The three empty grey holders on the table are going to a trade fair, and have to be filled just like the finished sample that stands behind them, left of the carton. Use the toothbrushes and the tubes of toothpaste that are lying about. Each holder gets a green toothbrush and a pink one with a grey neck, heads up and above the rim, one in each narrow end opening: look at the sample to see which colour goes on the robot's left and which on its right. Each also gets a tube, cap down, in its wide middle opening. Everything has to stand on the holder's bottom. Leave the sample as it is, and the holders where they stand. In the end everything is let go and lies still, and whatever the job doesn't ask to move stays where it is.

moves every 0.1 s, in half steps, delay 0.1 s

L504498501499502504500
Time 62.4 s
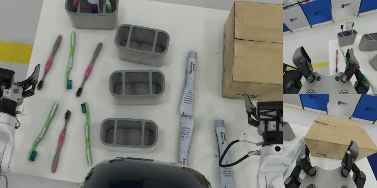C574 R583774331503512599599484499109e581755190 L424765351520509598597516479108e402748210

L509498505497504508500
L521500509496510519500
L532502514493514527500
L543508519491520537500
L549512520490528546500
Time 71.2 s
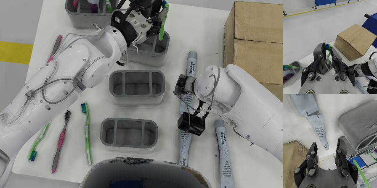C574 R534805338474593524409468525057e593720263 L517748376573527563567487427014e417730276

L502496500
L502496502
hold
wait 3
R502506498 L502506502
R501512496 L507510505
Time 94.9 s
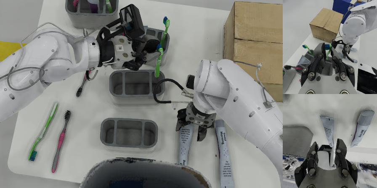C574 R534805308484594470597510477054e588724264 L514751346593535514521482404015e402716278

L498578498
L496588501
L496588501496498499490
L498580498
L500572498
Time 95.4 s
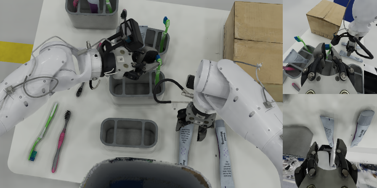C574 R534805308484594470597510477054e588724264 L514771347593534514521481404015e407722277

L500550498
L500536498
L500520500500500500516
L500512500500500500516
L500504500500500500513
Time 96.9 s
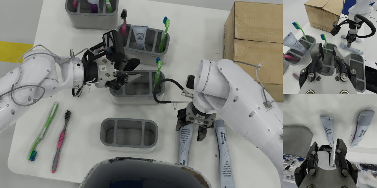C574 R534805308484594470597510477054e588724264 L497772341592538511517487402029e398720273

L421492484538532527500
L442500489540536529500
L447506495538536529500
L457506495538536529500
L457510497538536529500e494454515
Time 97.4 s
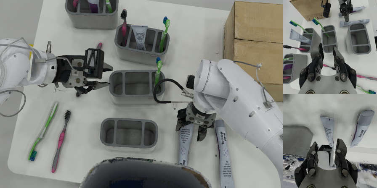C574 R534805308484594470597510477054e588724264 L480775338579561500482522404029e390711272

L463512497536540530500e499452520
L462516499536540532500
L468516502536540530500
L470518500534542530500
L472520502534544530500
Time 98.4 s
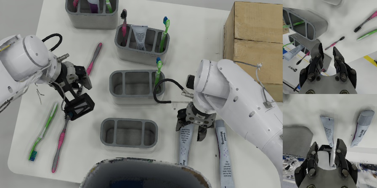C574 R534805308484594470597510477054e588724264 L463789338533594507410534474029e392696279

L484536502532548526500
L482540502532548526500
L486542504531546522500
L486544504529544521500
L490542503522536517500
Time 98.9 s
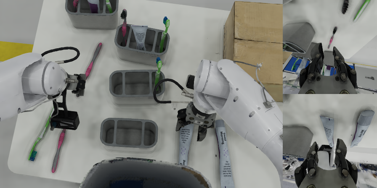C574 R534805308484594470597510477054e588724264 L458800340518595525403512522029e395695281

L494540503518530512500
L496534502511518507500
L494530499502506504500
L498516500e515492510
L500506500e511488509
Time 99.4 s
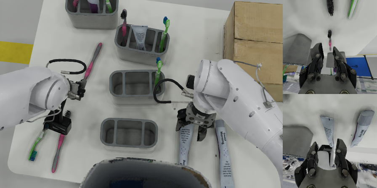C574 R534805308484594470597510477054e588724264 L457808340516594530407504536029e397697283

L499496504
L501496504
hold
hold
L500508502
L500518502
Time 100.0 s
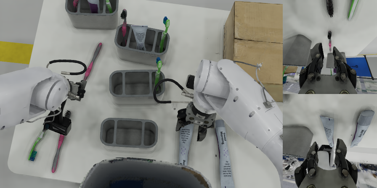C574 R534805308484594470597510477054e588724264 L457808341516594531407504537029e399696284

L500532498500498500500
L499542494
L501544494e524514511
L501542496498498500500e526512511
L498530498
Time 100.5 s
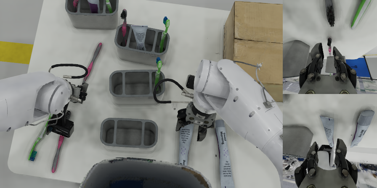C574 R534805308484594470597510477054e588724264 L457817341516594531407504535029e402700285

L498524498
L499516496500500500471
L499508496500500500471
L500504498500500500483
L500504498500500500491e507496505
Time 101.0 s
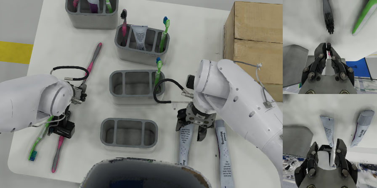C574 R534805308484594470597510477054e588724264 L457820341515594531406504535009e405701286

L500504498500500500491e507494505
L500502498500500500491
hold
hold
L500492498
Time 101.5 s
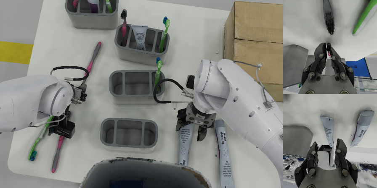C574 R534805308484594470597510477054e588724264 L457820341516594532406504535009e405700286

L500482498
L500456498
L502434500
L508408501495486493492
L512392500490472485492
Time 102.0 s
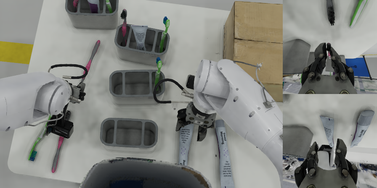C574 R534805308484594470597510477054e588724264 L457809339515594529405506531009e400694284

L519392506489460475492
L521402505486452471492
L519416506484452470492
L519424506484452468492
L517432506484452466492
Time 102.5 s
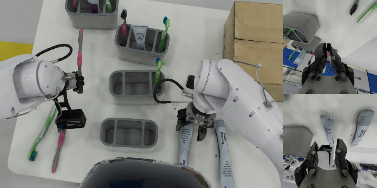C574 R534805308484594470597510477054e588724264 L461786339527593524406531487009e390688278

L519438504483454464492
L517442506481454464492
L517446506482454466492
L517448506481456464492
L519452504481458462492
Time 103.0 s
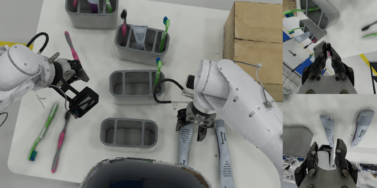C574 R534805308484594470597510477054e588724264 L467772340547585523435551444009e383690271

L517454506481458464492
L517456506479460464492
L519456506479462462492
L517458508479460462492
L519462506477462461492
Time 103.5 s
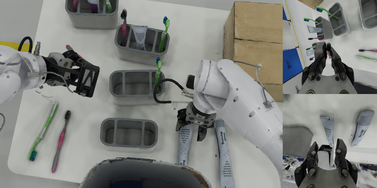C574 R534805308484594470597510477054e588724264 L472760342565571529481551416009e379693266

L521464505475464461492
L521466507473462463492
L521466507473464463492e494520487
L523468507471466461492e497524488
L525470509469466462492
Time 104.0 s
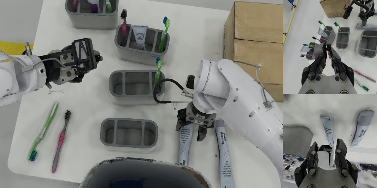C574 R534805308484594470597510477054e588724264 L478751344576553537527526407009e377696263

L527476509469468466492
L529478508472472467492
L527486507476478473492
L525490507479482480492
L521500503488490487492
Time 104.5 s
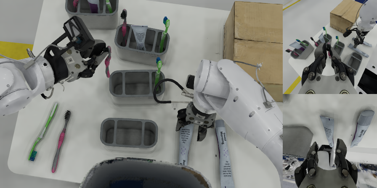C574 R534805308484594470597510477054e588724264 L483747347578543545553493415009e378699263

L516508502497498494492
L506508501
hold
hold
hold
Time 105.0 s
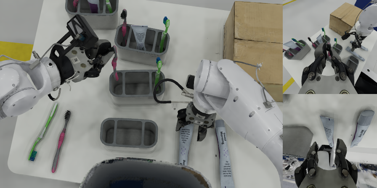C574 R534805308484594470597510477054e588724264 L485748347579541545553490416009e379701265

R500508498 L500514502
R501514496 L500532500
R501528494500498500500 L500560498
R501536494500496500500e493498505 L500576498
R499540492e491496507 L499586496
R503538496 L499588496
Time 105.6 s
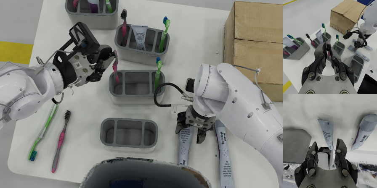C574 R535812307484594470597510478054e586725264 L485762348579541546553491416009e382706266

R502534498 L499580496
R498532496 L499570496
R498524496 L500550498e514532498
R498516496 L500536498e510526497
R498510498e495492507 L500518500498498498516
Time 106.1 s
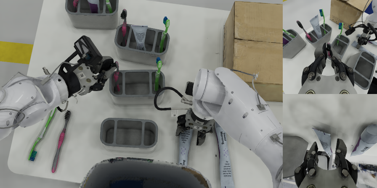C574 R535818307484594470597510478054e584726264 L485777347579541545553490416009e386712267

R496506499e497488508 L500508502500500498516
R500504502502496500460 L502500502500500498513
R498504502500498500460
R498504500500500500460
R498502498500500500474
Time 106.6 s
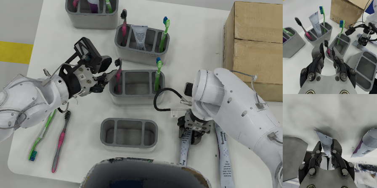C574 R535819307484594470597510479026e583726265 L485778347579541545553490416024e386714267

R500502498500500500475
R500502498500500500476
R500502498500500500476
L493494495
L487488492
L465488478
L449488464
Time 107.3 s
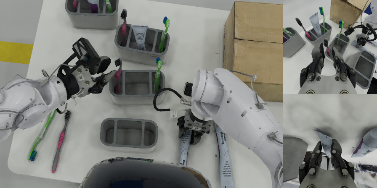C574 R535820307484594470597510479025e584725265 L483776345579541545553489416024e383712264

R500492500 L435508450493484495500
R500482500 L432528442486470488500
R500456502e519468510 L442542439479460478500
R499434506e526456513 L449542448477452475500
R498406514 L459538451476452473500
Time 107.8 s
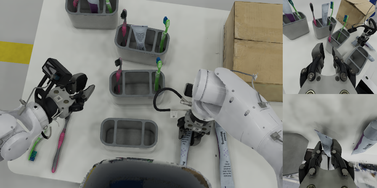C574 R534813306484594470597510479025e586721266 L467781334569536563572471437024e375710253

R492386513 L464534454478452471500
R486368520 L465532460478452469500
R485362524 L467532462478454469500
R478360531 L471526465480454466500e504536465
R474360534e491406525 L474526467480454466500e505538463
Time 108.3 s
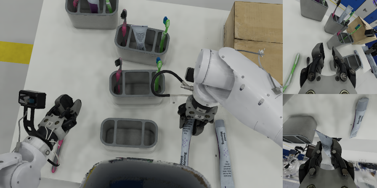C574 R532783309484594469597509478025e591705269 L457788326546533583578440481024e374716245

R468362536e477402527 L474526467479454464500
R469366540 L474524469479454464500
R460374547511502511490 L476522471479456464500
R454378552521506520490 L476520471481456462500
R454400550534510528490e534472482 L474518473481456462505
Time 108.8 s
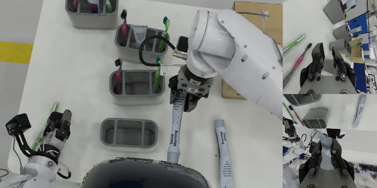C574 R522751319476594475596518477025e590688272 L449794319520538590552418523024e376723238

R455420544544512531490e553496471 L474518473479456462505
R468446532545512522490 L475514475479456460506
R471462524544512517490 L477514477481458460500
R472474518543512509490e537482473 L475514477481458462500
R480480519543512503490 L475514477479458460500e500506472
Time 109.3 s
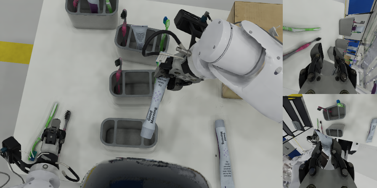C574 R513739329459589518587544479025e599687267 L442799312500553585506415552031e377726233

R480486517542510499490 L475512479479460460500e496502472
R480492515540510495490 L473512479479458460500
R479496511539508491490e496482501 L473510479477460463500
R480496515541508489490 L473508481477462463500
R477500513540506485490 L472506483479462464500
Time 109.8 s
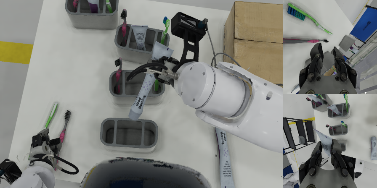C574 R509736335468577555588546487025e600685265 L437804305494572569454436562031e375724228

R475506509540506483490e465484525 L472508483478464467500
R475514509541504477490e451480530 L472506485478466467500
R473516513543502472490 L470504488478464467500
R471526514542498468490 L470506486478466469500
R471536512542496466490e418496539 L470508486478468469500
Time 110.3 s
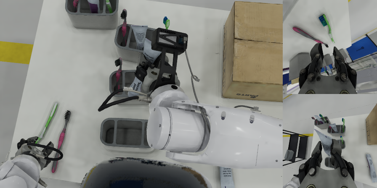C574 R504739339486555583596529497025e590685272 L432806300501587550419472552031e371718226

R475548513538494467490e418504535 L466510486476468473500e489478479
R478552515536492467490 L466510488477470475500e493484479
R483556512522496479490 L472510489481476478500
R487562506507498489490 L470510490486482484500
R493536505e463492509 L477512493491488491500
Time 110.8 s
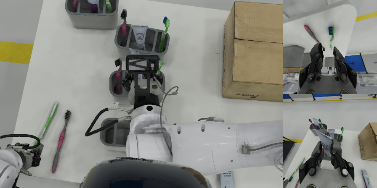C574 R500753342493536593600507505025e575689278 L427808296514593534406502534031e369713223

R496518502e467472508 L481514494494494497500
R497494506 L492508497
R499490506 L494504499
R499492504 L496502501
R497494504
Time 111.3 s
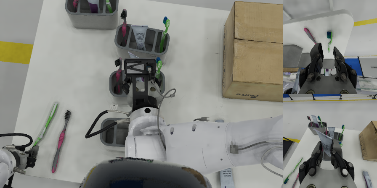C574 R500756342493536593600506506025e570688279 L425810295514594531405504531031e369713222

R497492504
R496492502
R498494502
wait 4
R498516500 L500506500
R498532500 L500512498
R500562498 L499522496500498500500
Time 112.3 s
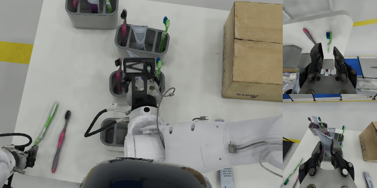C574 R499757343492535593600507506025e568690280 L424811295514594531405504531031e369714221

R502578498502500500490e460532505 L499528496
R501588496e456536504 L499532496
R501586496 L502532498
R501578496 L502530500
R501570496 L502526500
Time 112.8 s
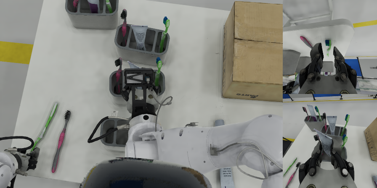C574 R499777343492534594600507506025e562699280 L424819294514594531405504530031e371718221

R502552498 L500518500
R502540498 L502514500
R502522498500500500518 L502508500502500502469
R500512498500500500518 L502504500502500500469
R500506498500500500515 L502502498500500500481
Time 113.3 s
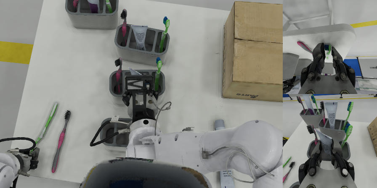C574 R499784343492534594600507506039e559705279 L424821295514594532405503530015e373720220

R502506498e492496501 L502502498498500500485
R502504498e492494501 L502500498500500500485
L502500498500500500485
hold
hold
